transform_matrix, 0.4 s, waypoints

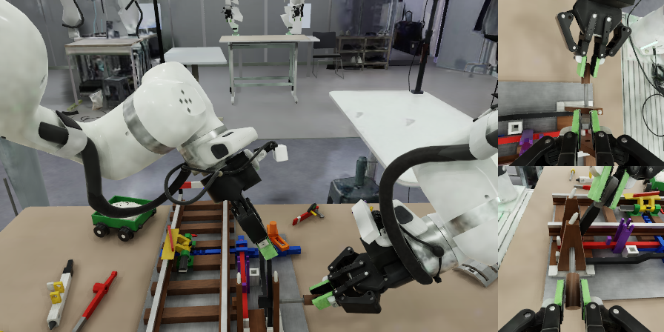R 363 -147 86, -4 86 -50, 100 5 1, 17. L 394 -59 160, -31 -52 -80, -92 -6 39, 11. Camera -108 -34 557, 90 1 -43, 1 -100 -1
right matrix: -0.036 0.999 -0.039 0.363 0.504 0.052 0.862 -0.147 0.863 0.011 -0.505 0.086; gripper: 0.017
left matrix: 0.253 -0.918 -0.307 0.394 -0.853 -0.061 -0.518 -0.059 0.457 0.393 -0.798 0.160; gripper: 0.011

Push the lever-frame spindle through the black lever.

right matrix: -0.028 0.999 -0.044 0.363 0.495 0.052 0.868 -0.146 0.869 0.003 -0.495 0.086; gripper: 0.000
left matrix: 0.262 -0.918 -0.296 0.394 -0.848 -0.073 -0.524 -0.059 0.460 0.389 -0.798 0.160; gripper: 0.025
